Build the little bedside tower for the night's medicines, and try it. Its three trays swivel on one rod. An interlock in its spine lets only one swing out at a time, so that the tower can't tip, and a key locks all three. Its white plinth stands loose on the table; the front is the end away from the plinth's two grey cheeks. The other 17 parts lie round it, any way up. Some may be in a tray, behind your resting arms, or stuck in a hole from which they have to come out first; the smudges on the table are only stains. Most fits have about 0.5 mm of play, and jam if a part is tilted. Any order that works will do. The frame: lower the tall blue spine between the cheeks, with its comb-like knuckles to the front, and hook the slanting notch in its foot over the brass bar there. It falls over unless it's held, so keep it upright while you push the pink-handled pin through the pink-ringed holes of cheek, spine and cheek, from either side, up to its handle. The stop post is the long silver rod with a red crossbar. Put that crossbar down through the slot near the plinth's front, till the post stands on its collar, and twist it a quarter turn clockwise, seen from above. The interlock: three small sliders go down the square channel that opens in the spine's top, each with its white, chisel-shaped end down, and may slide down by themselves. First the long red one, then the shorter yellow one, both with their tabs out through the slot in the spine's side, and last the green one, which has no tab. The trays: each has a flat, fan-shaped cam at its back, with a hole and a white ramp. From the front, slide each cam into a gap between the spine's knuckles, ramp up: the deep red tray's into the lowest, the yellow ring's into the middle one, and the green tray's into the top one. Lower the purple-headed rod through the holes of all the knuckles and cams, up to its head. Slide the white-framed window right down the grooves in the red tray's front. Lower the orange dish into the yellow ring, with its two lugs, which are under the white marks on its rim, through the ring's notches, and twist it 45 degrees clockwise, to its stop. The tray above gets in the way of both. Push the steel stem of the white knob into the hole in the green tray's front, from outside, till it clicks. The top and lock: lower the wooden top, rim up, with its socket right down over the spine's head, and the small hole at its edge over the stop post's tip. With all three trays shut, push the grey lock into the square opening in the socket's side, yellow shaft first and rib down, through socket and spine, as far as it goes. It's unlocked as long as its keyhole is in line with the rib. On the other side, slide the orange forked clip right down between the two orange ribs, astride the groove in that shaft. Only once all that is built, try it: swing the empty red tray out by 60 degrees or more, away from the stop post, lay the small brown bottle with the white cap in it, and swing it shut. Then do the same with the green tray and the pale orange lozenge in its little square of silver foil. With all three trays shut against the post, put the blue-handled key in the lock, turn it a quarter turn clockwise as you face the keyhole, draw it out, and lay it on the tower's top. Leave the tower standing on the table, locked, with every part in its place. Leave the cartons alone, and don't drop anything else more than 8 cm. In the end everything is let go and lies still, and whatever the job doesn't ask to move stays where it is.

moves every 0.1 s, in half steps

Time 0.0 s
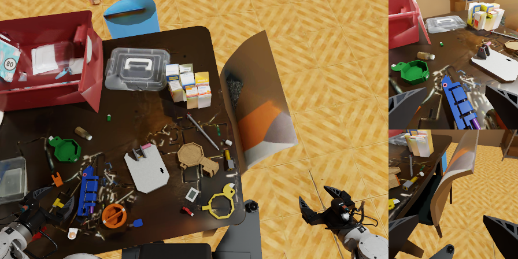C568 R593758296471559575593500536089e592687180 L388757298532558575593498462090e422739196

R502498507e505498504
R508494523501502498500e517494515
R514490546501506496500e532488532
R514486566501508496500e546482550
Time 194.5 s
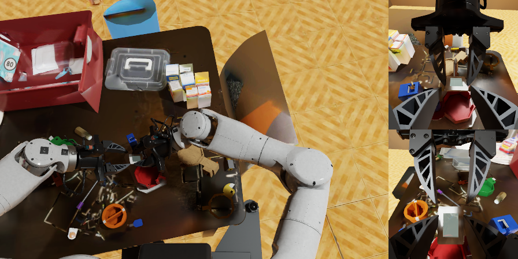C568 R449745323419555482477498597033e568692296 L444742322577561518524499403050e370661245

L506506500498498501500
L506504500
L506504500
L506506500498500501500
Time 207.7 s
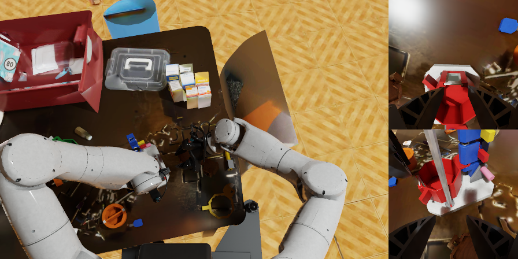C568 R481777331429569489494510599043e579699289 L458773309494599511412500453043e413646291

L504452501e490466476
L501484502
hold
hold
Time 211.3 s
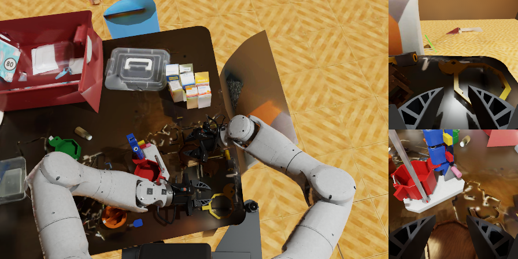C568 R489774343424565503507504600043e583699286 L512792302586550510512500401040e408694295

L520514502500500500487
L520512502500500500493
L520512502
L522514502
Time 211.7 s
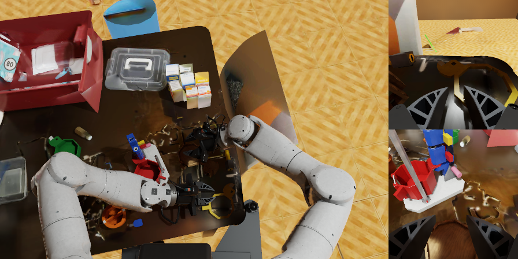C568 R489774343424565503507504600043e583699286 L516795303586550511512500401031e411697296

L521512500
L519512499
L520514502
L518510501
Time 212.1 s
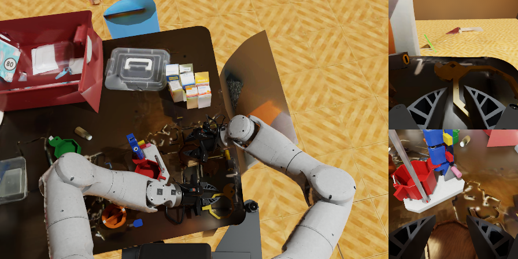C568 R489774343424565503507504600043e583699286 L520797303586550510512500401031e415700296

L512506501
L506502502500500500469
L502502501500500500469
L500502500500500500484
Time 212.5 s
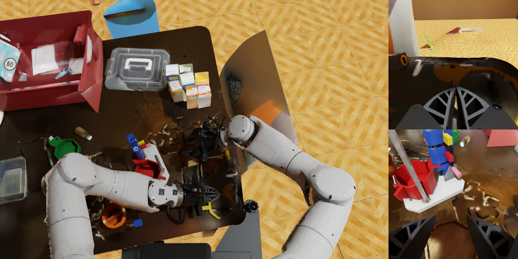C568 R489774343424565503507504600043e583699286 L521798303586550510512500401008e415700296

L500500500500500500493
L500500500500500500493
L500500500500500500493
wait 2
L500492500
L500482500
L501472502
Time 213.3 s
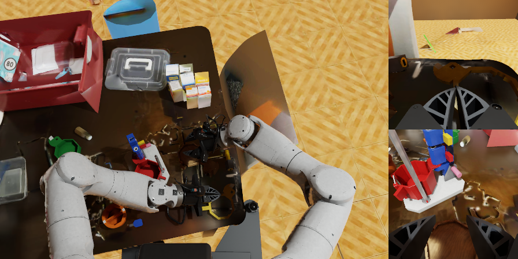C568 R489774343424565503507504600043e583699286 L521796302586550510512500401008e415699296

L501468504
L501466504
L501468504
L501468504
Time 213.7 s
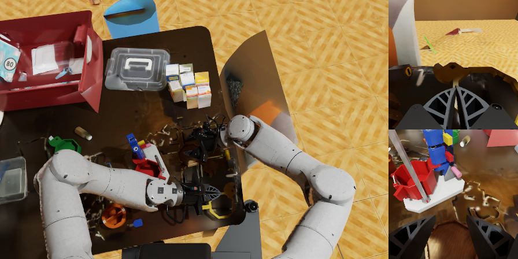C568 R489774343424565503507504600043e583699286 L521790303586550510512500401008e413695297

L501468504
L501468504
L501472504
L499484504
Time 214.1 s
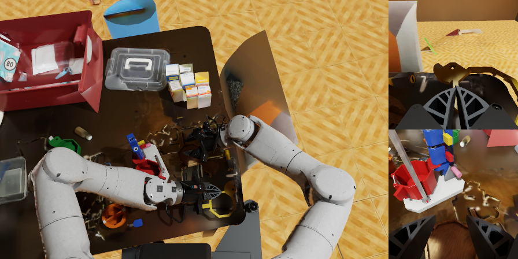C568 R489774343424565503507504600043e583699286 L521784303586550510512500401008e411691297

L499494502
hold
hold
L494500500500498500493e493502496
L473504501500488500493e473506486
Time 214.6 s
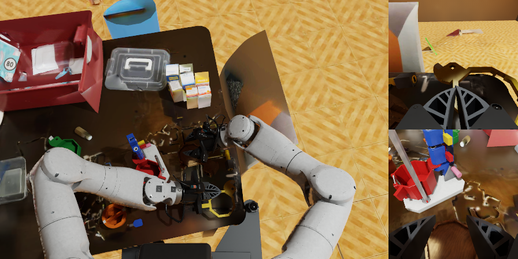C568 R489774343424565503507504600043e583699286 L519784303586550512514500401008e409691296

L444506499499476498493e446514470
L420508490496466499493e422520451
L400504486494456498493e407522432
L387494482495450496493e401518416
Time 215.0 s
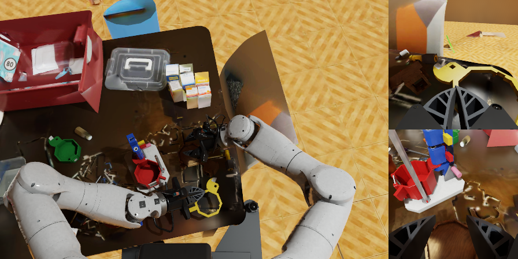C568 R489774343424565503507504600043e583699286 L503784303580548534540499408008e394694285

L376486482495446496493e401510401
L375474479496442499493e410502393
L377466480498442501493e421494390
L387462480498446501493e436486395
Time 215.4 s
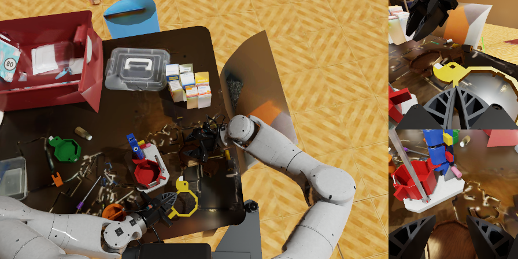C568 R489774343424565503507504600043e583699286 L478777300561548563573499431008e377694266

L399464484498454501493e452482407
L421470484498464501493e467482426
L451480490499478502493e482488455
L483492495500492500493e493494481
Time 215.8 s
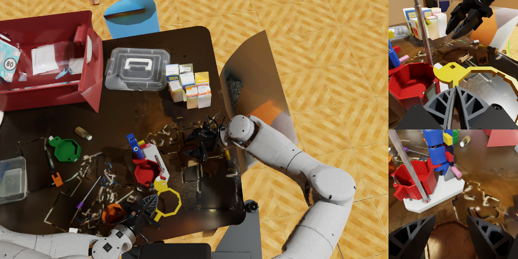C568 R489774343424565503507504600043e583699286 L464772298545549575586500448008e371692253

hold
hold
hold
hold
L467498530499492502493e493484481
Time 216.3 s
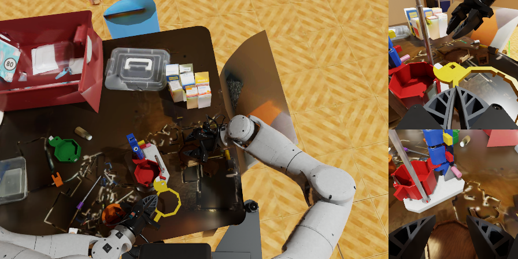C568 R489774343424565503507504600043e583699286 L463772299544549575586499449008e371691251

L408490582501476504493e480458446
L389478597503472503493e481456436
L436480559506484502493e490476464
L481488522504494501493
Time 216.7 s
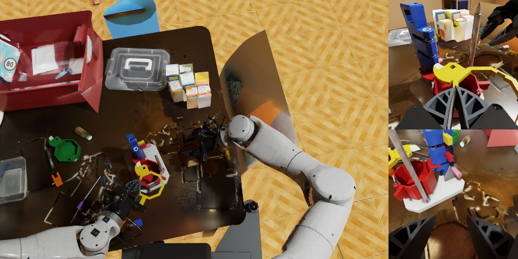C568 R489774343424565503507504600043e583699286 L449770311533549580592501461008e368685243

hold
hold
hold
L501498504500502500493
L499496510500504500493
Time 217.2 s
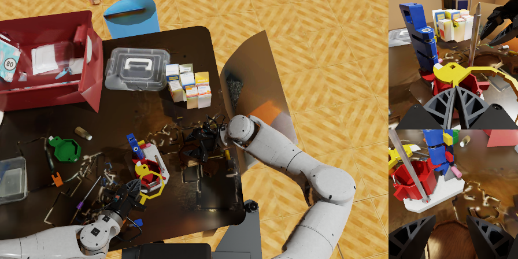C568 R489774343424565503507504600043e583699286 L449769312534549580592501460008e368685243

L494496515
L491498516
L492500514
L495500511
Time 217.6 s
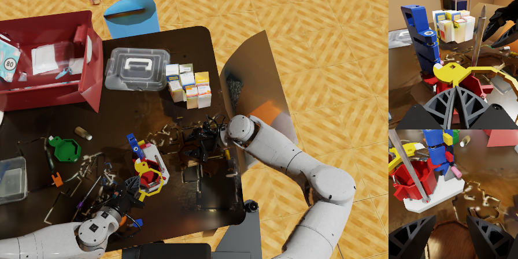C568 R489774343424565503507504600043e583699286 L448769314535549580592501460008e368684242

L493500509
L495500509
L493500510
L496498507
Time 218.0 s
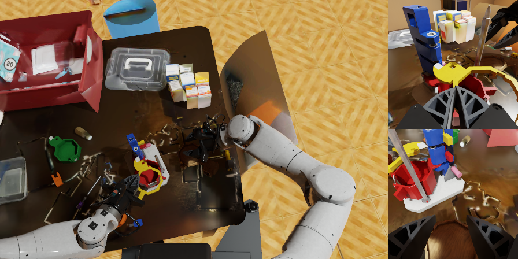C568 R489774343424565503507504600043e583699286 L447769316535549580592501460008e368684242

L496500507
L496500507
L495500509
L495500509
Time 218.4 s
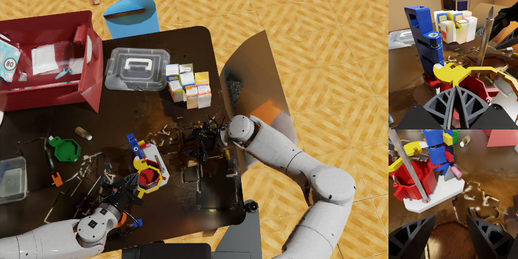C568 R489774343424565503507504600043e583699286 L447769317535549580592501460008e368684242

L494500507
L496500507
L493502509
L495502509
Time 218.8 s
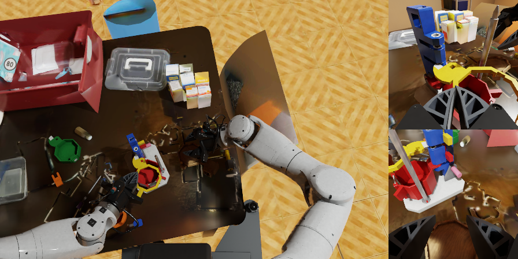C568 R489774343424565503507504600043e583699286 L446769318534549580592501460008e368684242

L495500509
L498500508
L496500505
hold
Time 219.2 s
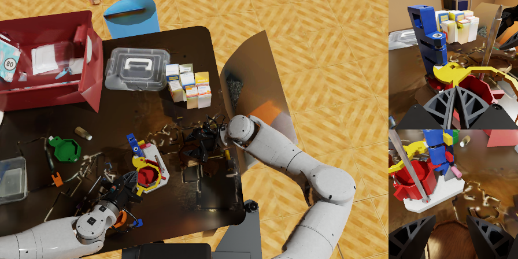C568 R489774343424565503507504600043e583699286 L446769319535549580592501460008e368684242

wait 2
L498500499
hold
L499500504
L496500507
L495500509
L495500509
L495500509
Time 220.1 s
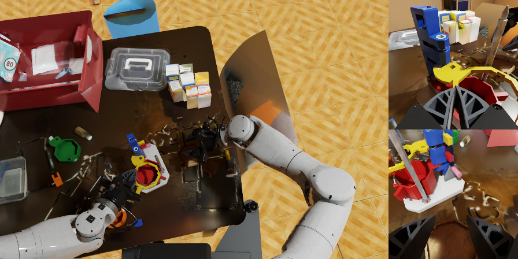C568 R489774343424565503507504600043e583699286 L445769320535549580592501460008e368684242

L495500509
L498500506
L498500506
L498500506
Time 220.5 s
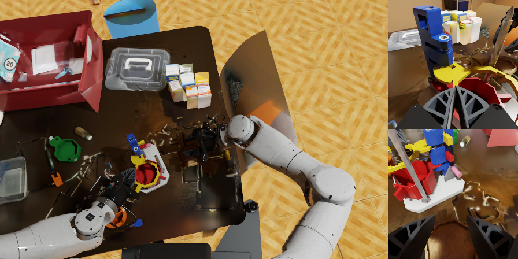C568 R489774343424565503507504600043e583699286 L444769321534549580592501460008e368684242

L498500508
L498500508
L498500506
L499500504499498502493
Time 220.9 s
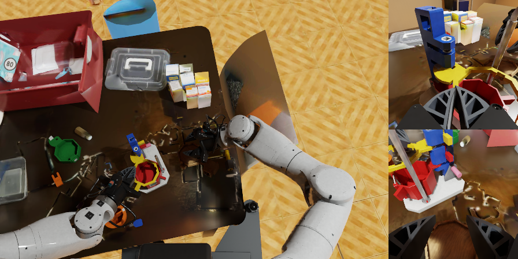C568 R489774343424565503507504600043e583699286 L444769323534549580592501460008e368684243

L498500506499496502493
L500500506500494500493
L502500507
L505500505500494500493
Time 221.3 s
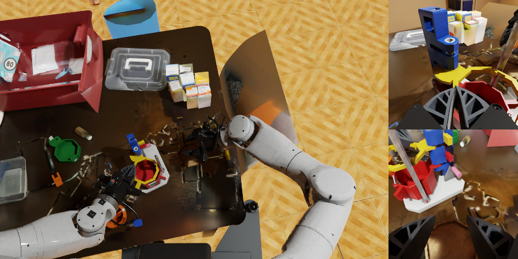C568 R489774343424565503507504600043e583699286 L443769324530549582593502464008e368684245

L500500506500492500493
L506500500
L504500499
hold
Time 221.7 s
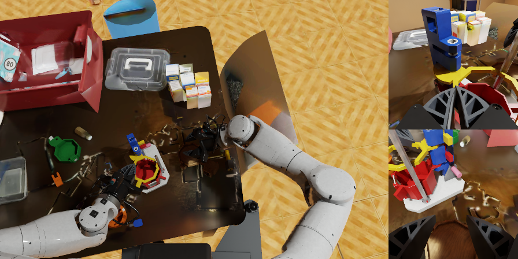C568 R489774343424565503507504600043e583699286 L443769325528549582594502467008e369685247

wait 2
L502500499500500500514
L502500499500500500510
L502500499500500500506
hold
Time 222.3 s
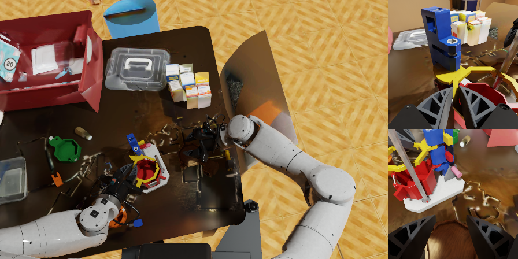C568 R489774343424565503507504600043e583699286 L443769325528549582594502467017e369685247

hold
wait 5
L496496493
L494492486
L492492483
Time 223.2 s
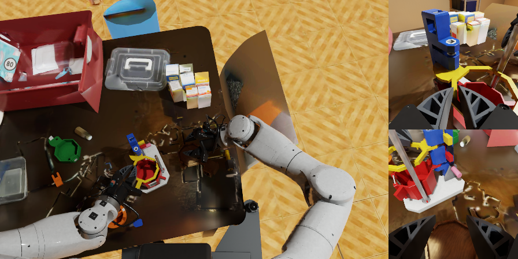C568 R489774343424565503507504600043e583699286 L443768323528549582594502466017e368684245

L494492486
L493492488
L493494488
L493494490
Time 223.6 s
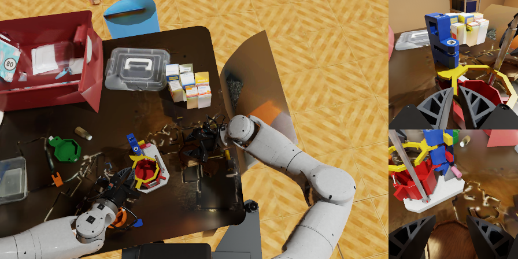C568 R489774343424565503507504600043e583699286 L442767321528549582594502467017e367683240

L494496490
L494496492
L496496491
L496496493
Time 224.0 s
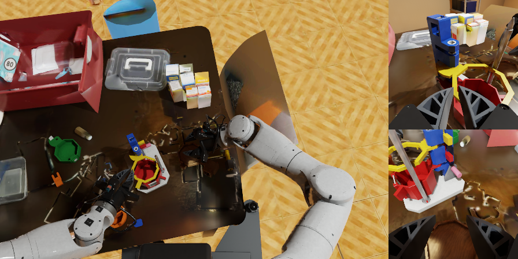C568 R489774343424565503507504600043e583699286 L442766319528549582594502467017e367683237

L498496493
L496498493
L496498493
L496498493
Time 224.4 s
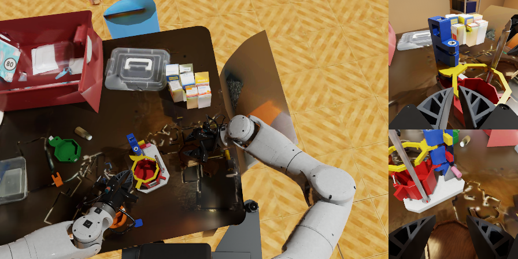C568 R489774343424565503507504600043e583699286 L441765318528549582594502467017e367682234

L498498493
L498498493
L496498493
L496498493
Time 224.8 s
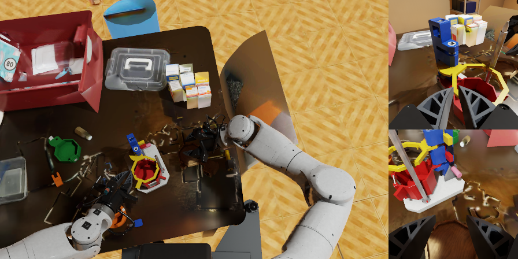C568 R489774343424565503507504600043e583699286 L441764317528549582594502467017e367682232

L496500493
L498500493
L497500495
L499502498
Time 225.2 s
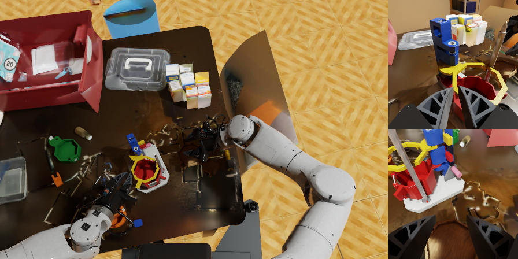C568 R489774343424565503507504600043e583699286 L440764316528549582594502467017e367682231

hold
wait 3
L506500500502502501500e499500502
L526494505508512500500e501504519
L552484513516526502500e502506538
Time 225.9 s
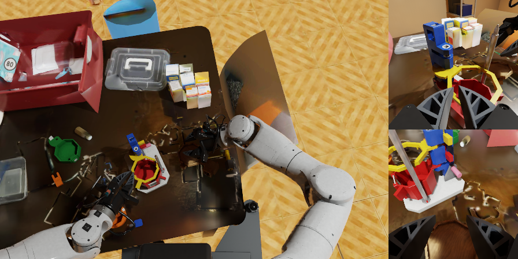C568 R489774343424565503507504600043e583699286 L444762317533546583592504461017e367682234

L574484509523538507500e504504559
L590484498529550508500e509498579
L596480492535562514500e515484594
L588482477538570521500e522468598
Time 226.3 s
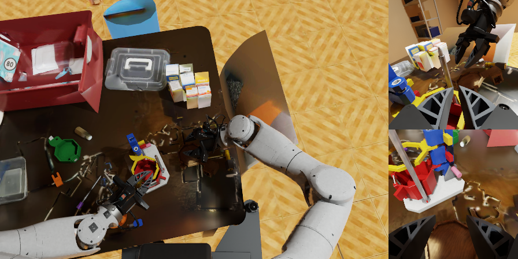C568 R489774343424565503507504600043e583699286 L463759314561532572570522432017e369680249

L568496457536574527500e531450596
L535510443536578533500e538432592
L497524437533578538500e544418579
L457534440527574543500e549410562
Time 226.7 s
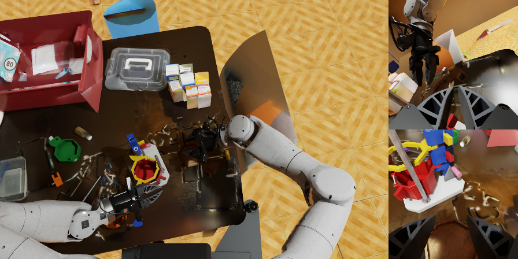C568 R489774343424565503507504600043e583699286 L468762300585536538516550415017e377667266

L422534451522566546500e550408545
L398528463517556544500e550410529
L394518476511546541500e544422514
L408510488509532534500e534440505
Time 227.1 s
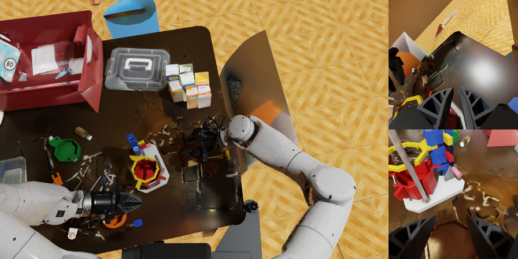C568 R489774343424565503507504600043e583699286 L450768291581558509469556423017e385652272

L440502498507518521500e521462500
L475498501502506509500e508484500
L493498502
hold
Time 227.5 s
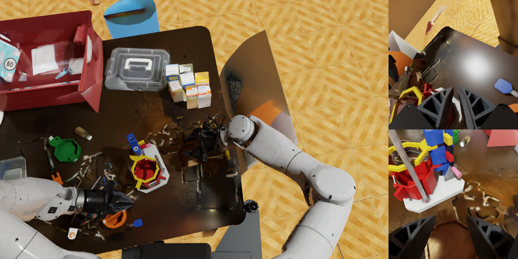C568 R489774343424565503507504600043e583699286 L444768291577563506461555426017e388648272

hold
hold
L499504496501504502500e503498503
L491518479504518514500e515492513
L477534456508536529500e534482526
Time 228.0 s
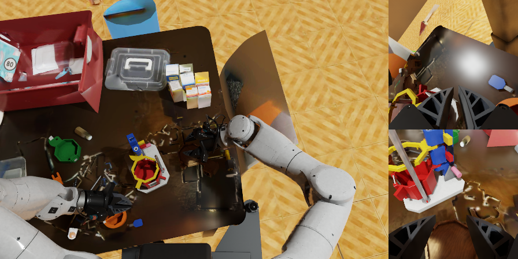C568 R489774343424565503507504600043e583699286 L442771288573569501450553431017e391646274

L462544443511554541500e554474538
L444548440514568548500e570472545
L429544449519578551500e586472549
L421534465523586550500e600474549
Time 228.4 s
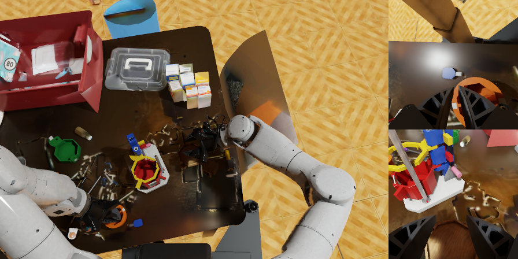C568 R489774343424565503507504600043e583699286 L429780278539591483410534475017e405641282

L425522487525592544500e614478547
L438512507526596539500e619486542
L461504520527594530500e622492533
L487498523522588519500e618500523
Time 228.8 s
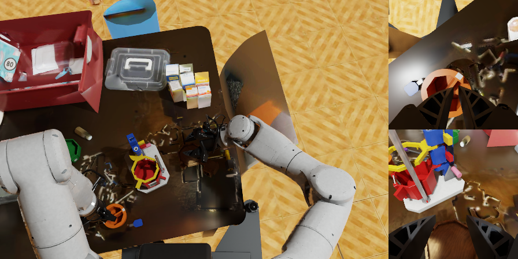C568 R489774343424565503507504600043e583699286 L418782281504599490410508543017e428638289

L509494519518580511500e612506515
L524494511513570504500e600508508
L531496501508558500500e582512503
L526498495504542499500e560510500
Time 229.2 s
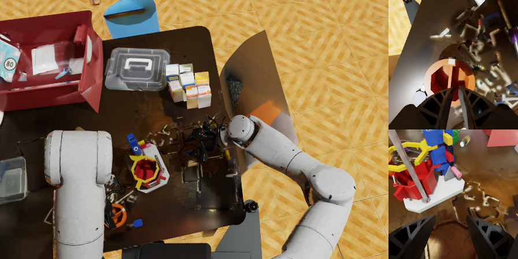C568 R489774343424565503507504600043e583699286 L422781284499600500439500580017e446639291

L519500493501524498500e535508500
L507500496501510498500e515504500
L503500497
hold
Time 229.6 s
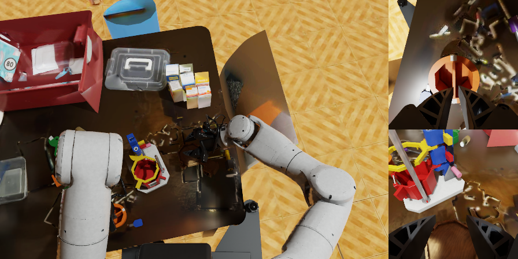C568 R489774343424565503507504600043e583699286 L424781284500600500446500584017e450640291

hold
hold
hold
L501512498500500500510
L501524498500500500510
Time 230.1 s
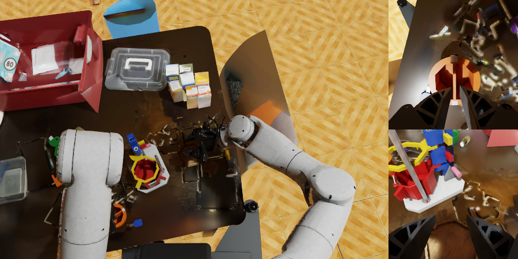C568 R489774343424565503507504600043e583699286 L424782283500600501446499584023e450641292

L501524498498500499506
L501524498
L500528500e479524515
L501524498e480518513
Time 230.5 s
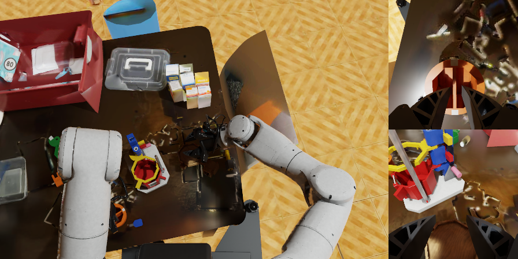C568 R489774343424565503507504600043e583699286 L423787283499600500446500584026e448646295

L502522499
L500524500
L500520500
L502512499
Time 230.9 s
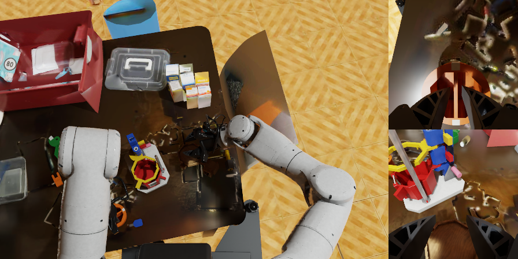C568 R489774343424565503507504600043e583699286 L423791282500600500446500584026e446650297

L502506501500500500473
L501502502500500500473
L501502502500500500487
L501502502500500500496
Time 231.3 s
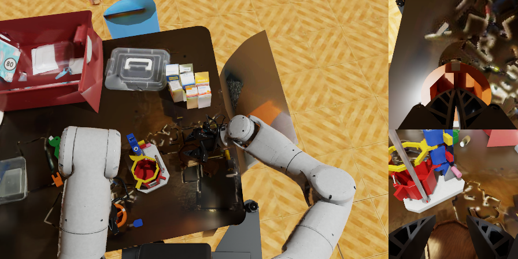C568 R489774343424565503507504600043e583699286 L423792282500600499446500584005e446650297

L501500502500500500495
L501500502500500500495
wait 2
L501492502
L501482502
L499472502
L498468501
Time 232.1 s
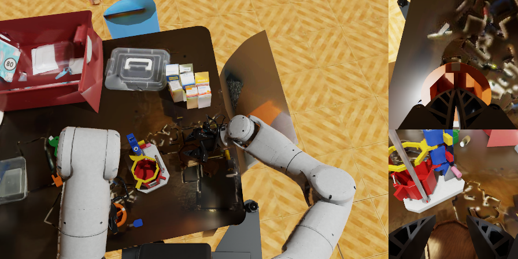C568 R489774343424565503507504600043e583699286 L424788282500600499446501584005e447646295

L498468501
L498470501
L498470501
L498468501
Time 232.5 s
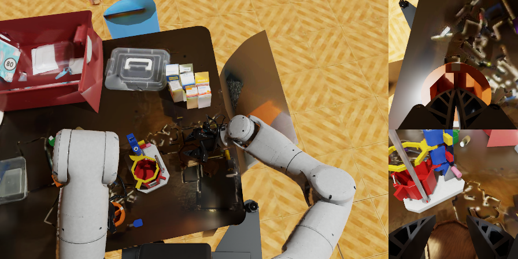C568 R489774343424565503507504600043e583699286 L424782282500600499446501584005e448640292

L499468502
L499474504e491470481
L497486503e489482488
L501496502
